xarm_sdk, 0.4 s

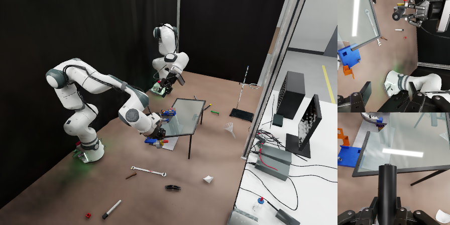R 483 -365 281, 9 54 -84, 92 27 27, 32. L 332 -87 407, -15 -81 -57, -12 -56 82, 65. Camera 954 -1103 1122, -39 70 -60, 88 48 0
right.set_servo_cartesian([483.1, -365.4, 281.1, 161.9, -28.3, 115.3])
right.set_gripper_position(305)
left.set_servo_cartesian([332.2, -86.6, 406.5, 124.8, -1.0, -11.2])
left.set_gripper_position(627)

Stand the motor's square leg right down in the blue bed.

right.set_servo_cartesian([453.0, -306.0, 316.0, 157.1, -29.6, 126.6])
right.set_gripper_position(0)
left.set_servo_cartesian([333.1, -92.9, 412.1, 123.3, -1.1, -10.7])
left.set_gripper_position(621)
